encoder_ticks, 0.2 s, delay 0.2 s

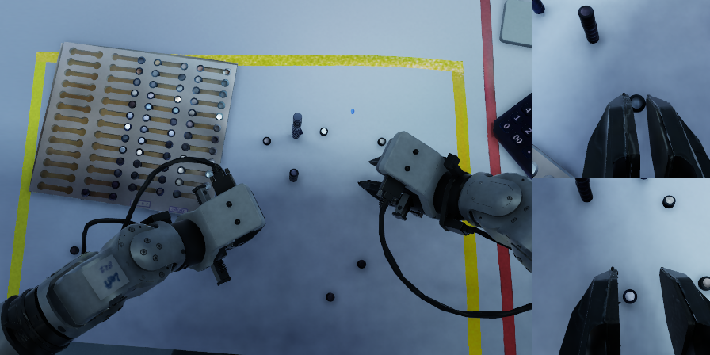R joints -48 -64 70 4 54 5 25, 286 -110 37, 31 66 -68, 90 -44 -2, 24. L joints -25 52 -37 -33 -39 53 -10, 225 31 42, 32 -63 -71, -89 -46 1, 9. Camera 155 -1 689, 19 3 -98, 3 -100 -3
1499,1317,2848,2098,2660,2101,2335,24,1762,2637,1627,1670,1606,2651,1936,9

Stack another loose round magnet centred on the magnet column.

1538,1314,2795,2192,2627,2056,2427,25,1703,2609,1631,1724,1603,2658,1910,0
